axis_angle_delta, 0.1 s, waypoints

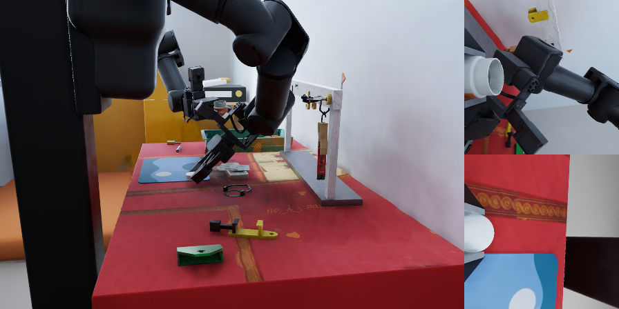R 128 -59 26, -70 -6 -71, -8 100 -1, 40. L 217 68 175, 40 -92 -7, -91 -38 -13, 41. Camera 73 -1070 334, 15 96 -24, 99 -15 0

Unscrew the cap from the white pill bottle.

right position: -0.2 0.2 -0.8; rotation: 0.69 -0.26 0.68 0.8; gripper: 0.0
left position: 0.1 -0.1 0.0; rotation: 0.28 -0.08 0.96 0.8; gripper: 0.0
